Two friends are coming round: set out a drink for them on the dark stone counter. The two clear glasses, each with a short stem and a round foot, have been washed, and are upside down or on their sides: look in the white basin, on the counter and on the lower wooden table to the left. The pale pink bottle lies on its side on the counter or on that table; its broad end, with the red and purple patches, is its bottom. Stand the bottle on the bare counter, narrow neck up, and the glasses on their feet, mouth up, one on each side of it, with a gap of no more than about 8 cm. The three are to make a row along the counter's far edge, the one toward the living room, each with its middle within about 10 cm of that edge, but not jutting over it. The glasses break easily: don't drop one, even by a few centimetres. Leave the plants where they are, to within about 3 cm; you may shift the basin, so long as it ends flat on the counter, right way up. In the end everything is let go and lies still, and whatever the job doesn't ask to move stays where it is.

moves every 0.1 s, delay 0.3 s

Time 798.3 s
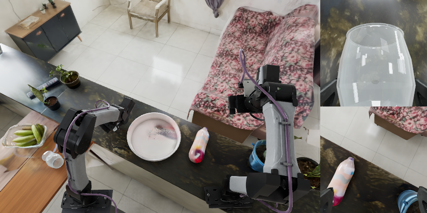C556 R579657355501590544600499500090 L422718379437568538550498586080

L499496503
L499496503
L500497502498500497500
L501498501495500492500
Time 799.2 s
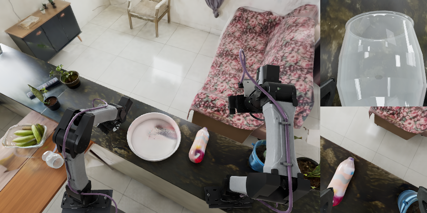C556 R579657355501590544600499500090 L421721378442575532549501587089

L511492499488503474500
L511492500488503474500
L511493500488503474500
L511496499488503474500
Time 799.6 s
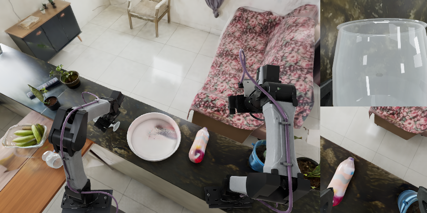C556 R579657355501590544600499500090 L421722378459589521547502588089

L511502497487504474500
L511506496486504475500
L511506496486504475500
L511503498489503479500
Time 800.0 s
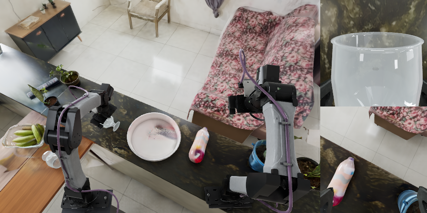C556 R579657355501590544600499500090 L421720379484598510546499589089

L510501498492503483500
L510499498495503488500
L510497498497503492500
L508497500499502495500
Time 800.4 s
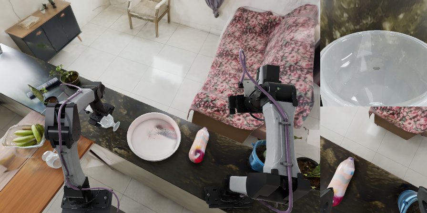C556 R579657355501590544600499500090 L420722379505600498546500589089

L506497501500502497500
L505497502500501497495
L504497503500501498495
L504498503500501498491
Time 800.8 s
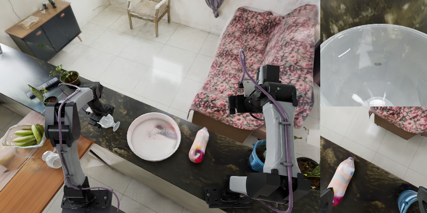C556 R579657355501590544600499500090 L422723378511599494547500588089

L502500501500501499491
L502501499500501499491
L501501499500500500491
L501501499500500500495
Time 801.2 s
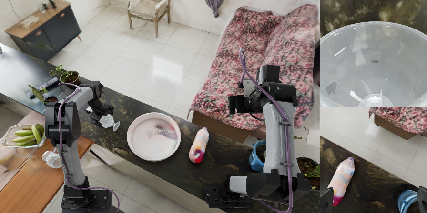C556 R579657355501590544600499500090 L422722379513599494548499588081

L501501499500500500495
L501501499500500500495
L501501499500500500506
hold
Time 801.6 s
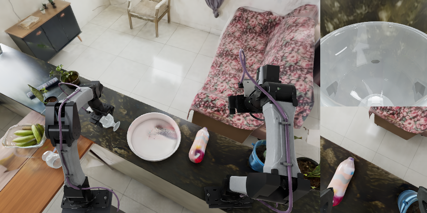C556 R579657355501590544600499500090 L422722379513599494548499588080

hold
L500494498
L500488497499500500500
L499479501505503504500
L498471505511507507500
L497464512518511511500
L497457518523513514500
